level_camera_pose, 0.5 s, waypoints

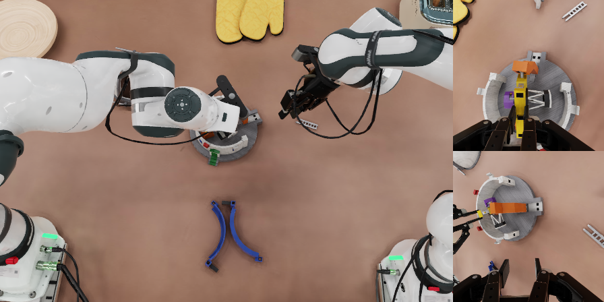R 167 928 495, -48 85 -20, 80 52 29, 42. L -25 975 502, 19 91 37, 52 23 -82, 16. Camera 1090, 0 92 38, 100 0 0
R542732374452585480580552529042 L494744376519591537552523418016

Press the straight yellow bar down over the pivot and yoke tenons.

R542732374452586480580552529043 L496747378519590538552524418000
